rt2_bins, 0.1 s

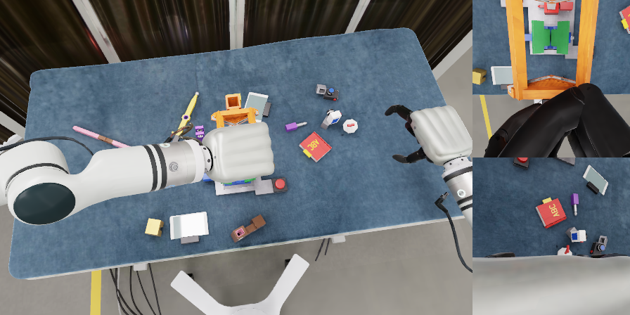R 370 -360 177, 31 47 -83, 91 9 39, 84, tips -24 79 127, -34 149 136, -30 86 77, -42 86 60, -61 81 54. L 318 -26 257, 0 0 -100, -1 -100 0, 17, tips 9 95 108, 32 112 139, 31 83 84, 45 84 67, 61 81 58. Camera 147 10 760, 35 -5 -93, -14 -99 0

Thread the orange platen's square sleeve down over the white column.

0 128 128 128 128 128 128 35 128 128 128 128 128 128 128 128 128 128 128 128 128 128 128 128 128 126 128 128 128 255 128 128 128 128 128 128 128 128 128 128 128 128 128 128 128
